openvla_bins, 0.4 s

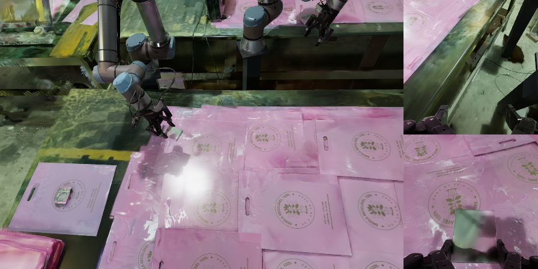R -148 -14 1278, 53 64 55, -43 77 -47, 61. L 543 -469 1419, -35 68 65, -39 -73 56, 80. Camera 1147, -11 -57 -82

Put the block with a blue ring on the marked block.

56 160 124 134 160 174 61 172 67 179 128 128 129 232
